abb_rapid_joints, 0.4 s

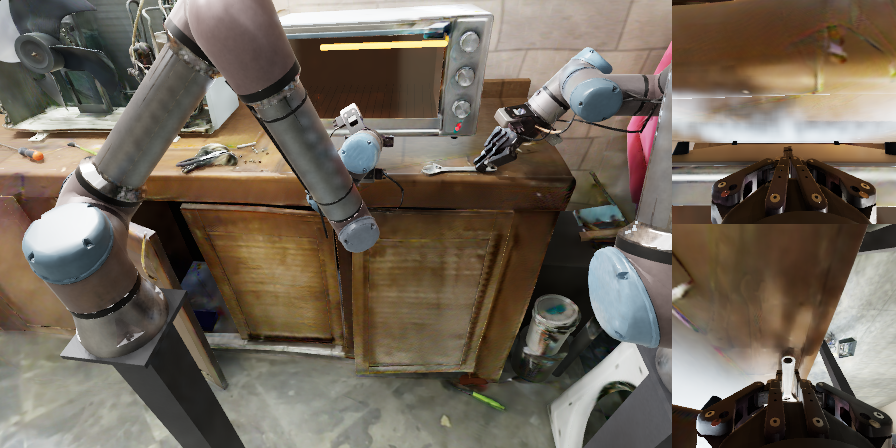R joints 87 -63 114 -136 -53 -96, 535 -204 21, -3 61 -79, -100 -5 1, 21. L joints 27 -43 112 -206 -34 -38, 602 80 54, 92 2 -38, -2 100 1, 0. Camera -355 -16 577, 74 17 -65, 16 -98 -7
T_ROB_R: MoveAbsJ [87.4,-63.2,113.9,-136.1,-52.7,-96.0], vmax, fine, tool0;
T_ROB_R: g_MoveTo 21.1;
T_ROB_L: MoveAbsJ [27.2,-42.6,112.2,-205.6,-34.1,-37.5], vmax, fine, tool0;
T_ROB_L: g_MoveTo 0.0;

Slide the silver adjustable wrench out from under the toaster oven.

T_ROB_R: MoveAbsJ [87.5,-63.2,113.7,-135.9,-52.8,-96.1], vmax, fine, tool0;
T_ROB_R: g_MoveTo 45.2;
T_ROB_L: MoveAbsJ [27.3,-42.7,112.1,-206.3,-33.8,-37.5], vmax, fine, tool0;
